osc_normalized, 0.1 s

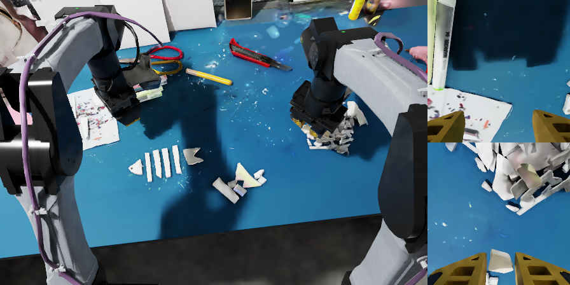R 348 -176 84, 2 1 -100, -65 -76 -2, 18. L 398 229 64, -9 1 -100, -78 -63 6, 49. Camera 0 -5 719, 44 4 -90, 2 -100 -3

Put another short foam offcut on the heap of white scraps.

[0.036, -0.079, -0.004, 0.001, 0.002, 0.025, 0.72, -0.046, -0.058, 0.003, 0.005, -0.002, 0.119, 0.12]
